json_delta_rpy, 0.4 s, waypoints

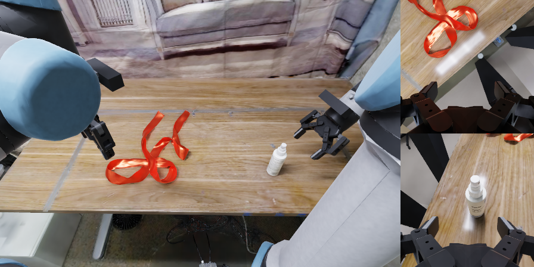R 448 -304 136, -22 59 -78, 97 23 -10, 85. L 329 242 298, -3 2 -100, -67 -75 1, 85. Camera 37 10 654, 67 1 -74, 1 -100 -1

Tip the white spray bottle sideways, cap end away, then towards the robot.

{"right": {"position": {"x": 18.9, "y": -16.5, "z": -64.8}, "rotation": {"roll": 12.6, "pitch": -2.5, "yaw": 0.7}}, "left": {"position": {"x": -0.1, "y": 0.0, "z": -0.1}}}
